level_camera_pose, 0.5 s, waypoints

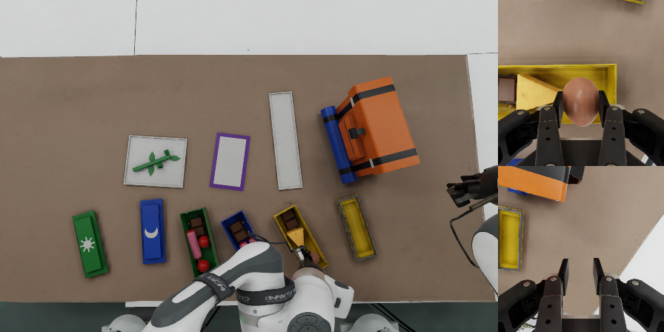R 463 606 35, 12 99 7, 87 -14 47, 32. L 167 798 -170, 22 97 12, 46 1 -89, 40. Camera 870, -1 99 12, 100 1 0
R616652259512599507587486547032 L542699207522597512546501411040

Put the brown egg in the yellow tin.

L542704207522597512547500412000
